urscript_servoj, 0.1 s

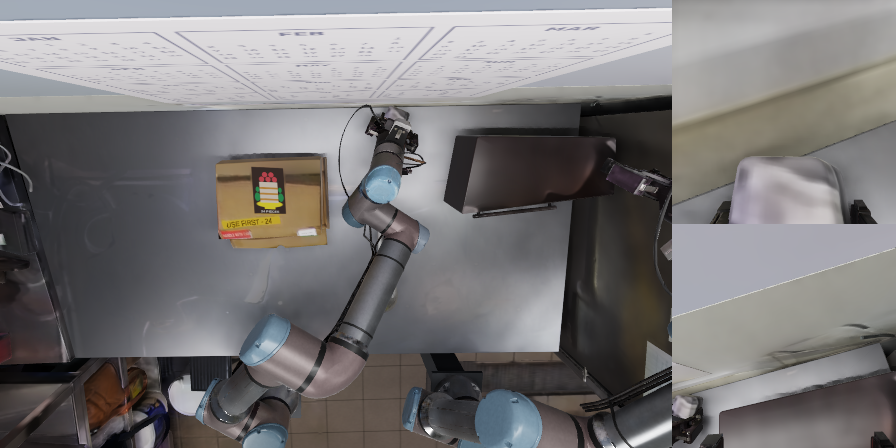R joints 67 -55 26 -75 -77 -186, 760 -402 481, 30 11 -95, -22 -96 -18, 87. L joints 58 -32 65 -154 -84 171, 856 -66 11, 49 -19 -85, -37 -93 0, 69. Camera 815 102 1200, -20 0 -98, 0 -100 0
servoj([1.1728, -0.9680, 0.4524, -1.3113, -1.3507, -3.2487]) # right
rq_move(1) # right
servoj([1.0044, -0.5655, 1.1305, -2.6928, -1.4682, 2.9907]) # left
rq_move(53) # left

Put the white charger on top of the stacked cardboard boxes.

rq_move(0) # right
servoj([1.0015, -0.5969, 1.1489, -2.6816, -1.4670, 2.9882]) # left
rq_move(169) # left
